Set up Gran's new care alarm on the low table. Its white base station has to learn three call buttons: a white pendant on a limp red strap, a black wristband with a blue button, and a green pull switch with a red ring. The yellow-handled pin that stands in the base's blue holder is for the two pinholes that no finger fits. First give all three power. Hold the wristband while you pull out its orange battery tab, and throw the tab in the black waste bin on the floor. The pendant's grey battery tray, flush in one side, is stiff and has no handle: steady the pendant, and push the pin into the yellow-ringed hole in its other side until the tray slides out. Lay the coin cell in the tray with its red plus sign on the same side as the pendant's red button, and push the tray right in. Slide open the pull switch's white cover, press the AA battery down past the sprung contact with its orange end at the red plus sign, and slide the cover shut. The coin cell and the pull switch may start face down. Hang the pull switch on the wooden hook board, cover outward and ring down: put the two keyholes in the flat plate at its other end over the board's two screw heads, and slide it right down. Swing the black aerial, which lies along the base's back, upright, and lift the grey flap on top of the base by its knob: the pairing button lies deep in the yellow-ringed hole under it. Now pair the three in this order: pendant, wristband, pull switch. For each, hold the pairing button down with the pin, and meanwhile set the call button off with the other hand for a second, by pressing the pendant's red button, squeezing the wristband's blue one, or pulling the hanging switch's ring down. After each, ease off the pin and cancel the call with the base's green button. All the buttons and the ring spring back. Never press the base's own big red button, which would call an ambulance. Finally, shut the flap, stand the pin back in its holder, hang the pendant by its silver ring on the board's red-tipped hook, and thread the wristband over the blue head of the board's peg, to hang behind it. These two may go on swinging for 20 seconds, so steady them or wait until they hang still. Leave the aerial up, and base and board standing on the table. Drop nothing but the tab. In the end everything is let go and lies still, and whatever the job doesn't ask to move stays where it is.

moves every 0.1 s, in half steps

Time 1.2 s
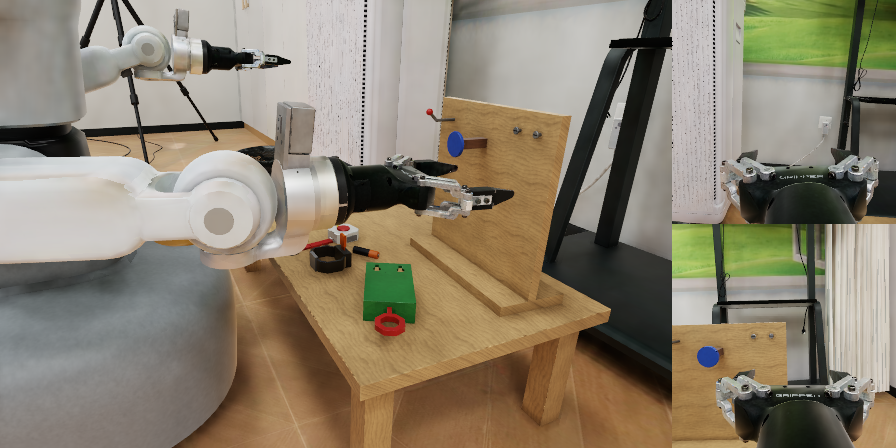C521 R544534373594503534534503406101e386532333 L473507525591507542542491410102e327527454

R476516519489480505492 L513524461505518511492
R454534537477460508492 L523550422510534520492
R442542538470454510485e519454371 L527566406513540526486
R442544538470454512490e530450378 L526570404513542526490e472462596
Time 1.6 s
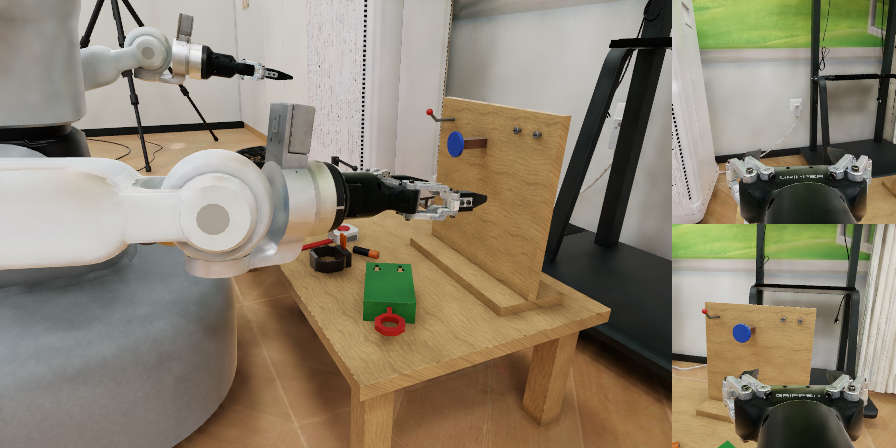C521 R535541380582515555557492418090e389526317 L477515510596517521521502402090e322523465

R438544547470450512485 L526568404513542526486e485462607
R441542544472452512490 L526570404511542526490
R443544542472452512485 L528566404511542526486
R442546540472452512490 L529562407513542526490
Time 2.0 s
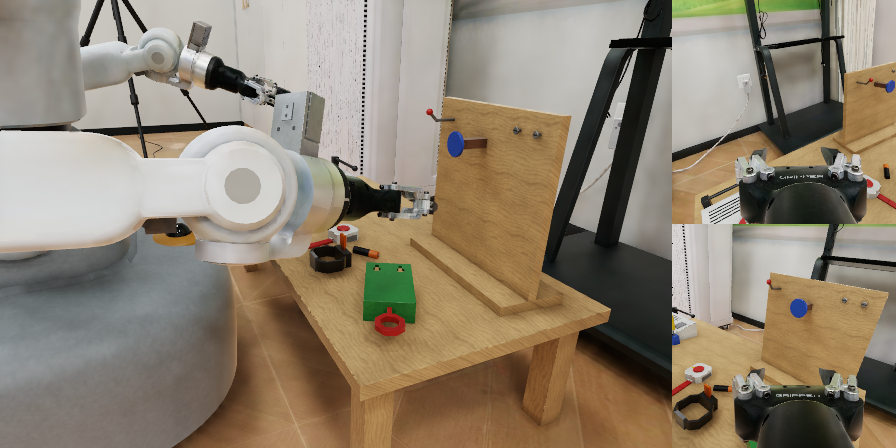C521 R523549388556534576582485445073e399518300 L482529491594534495490511401075e324517486

R444542540472452510485 L529560405512542524486
R445542542472452510489 L529560407512542524491e571476605
R445542542472452510485 L529562405512542524486e589476601
R447542541472452510490 L529562407515542525490
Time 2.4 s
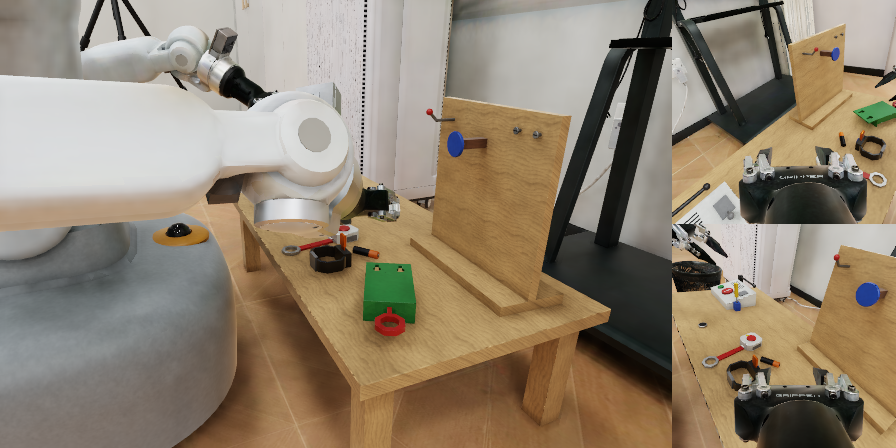C521 R512556395529550581596484475059e413512292 L487539474584549474463515408062e336513503

R447540541472452510485 L529562405513542526486
R447540543472454510489 L531558407512542524491
R447538543472454510484 L532560409512542524486
R448538545472452510489 L531562407512542524490e644486528
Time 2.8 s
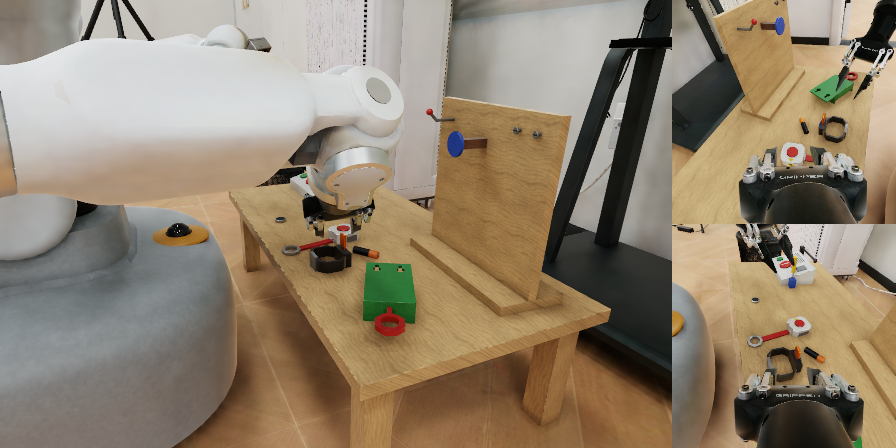C521 R499566404494569572598492516039e435509294 L493553452560567455432512428045e364513512

R452536544473452509485 L532562409512542524486e650480518
R452536546474452511490 L528564412515542525491
R473520530485472506494 L530562411515542525486
R498504515496492501500e535482507 L531562413515542525490
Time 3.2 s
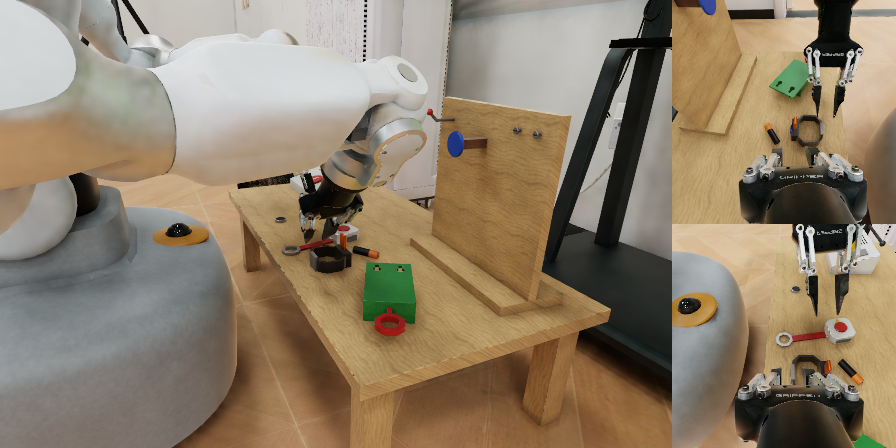C521 R491570411473577558591501541027e450510304 L498565433532579448412504453030e392509512

R503502497e516480490 L520540451508524514494
R502504493 L510516491503506503500
L501508510
L499504502
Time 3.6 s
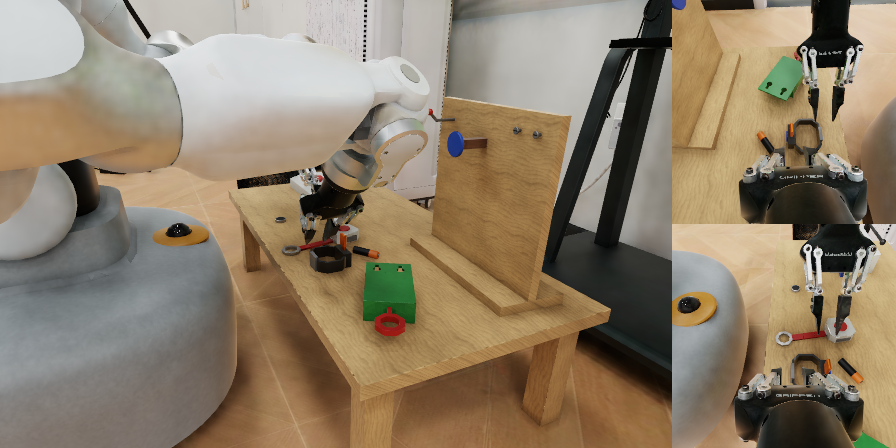C521 R492571410473578557591501541027e452508303 L500568429526581448409502459027e403507509

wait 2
R498512509 L505510486
R496522516500502500500 L512518474501498502500
R493528520 L513522463
R493528519500504500500 L514522465
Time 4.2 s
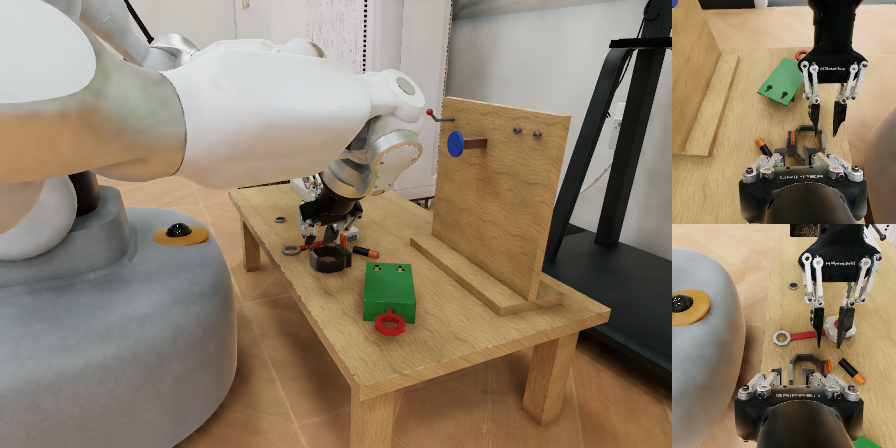C521 R492575413475578558592501540027e452510305 L502571424526581448409502458027e405509505

R492530517e503500505 L511522472
R491528513e507498502 L508520475
R495526505 L506520482
R501524502 L504520484
